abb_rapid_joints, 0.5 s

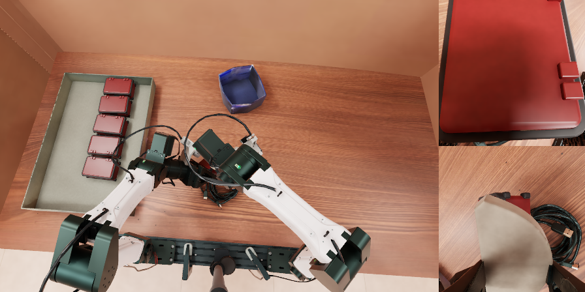R joints 51 97 90 -68 14 97, 267 1 193, 34 3 -94, -71 -65 -27, 45. L joints -12 84 41 -23 50 4, 253 65 105, 9 -80 -59, -48 -55 68, 72. Camera 74 20 893, 33 1 -94, 7 -100 1
T_ROB_R: MoveAbsJ [50.8,96.9,89.6,-67.9,13.8,96.6], vmax, fine, tool0;
T_ROB_R: g_MoveTo 44.8;
T_ROB_L: MoveAbsJ [-12.0,84.1,40.8,-23.5,50.4,3.6], vmax, fine, tool0;
T_ROB_L: g_MoveTo 72.1;

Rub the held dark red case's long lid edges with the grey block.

T_ROB_R: MoveAbsJ [40.5,95.3,92.4,-71.1,11.0,93.8], vmax, fine, tool0;
T_ROB_R: g_MoveTo 0.0;
T_ROB_L: MoveAbsJ [-12.2,78.9,38.7,-22.8,47.2,1.7], vmax, fine, tool0;
T_ROB_L: g_MoveTo 31.0;
